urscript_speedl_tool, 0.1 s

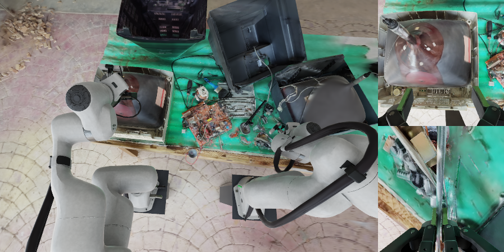R 546 1127 251, 0 100 0, 70 0 71, 10. L -282 761 398, 1 87 49, 100 2 -6, 91. Camera 1172, 1 95 32, 100 -1 0

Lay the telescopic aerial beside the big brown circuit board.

speedl(in_tool([0.006, 0.008, -0.006, -0.03, 0.01, 0.03]), a=5) # right
rq_move(255) # right
speedl(in_tool([0.000, 0.000, 0.000, 0.00, 0.00, 0.00]), a=5) # left
rq_move(0) # left
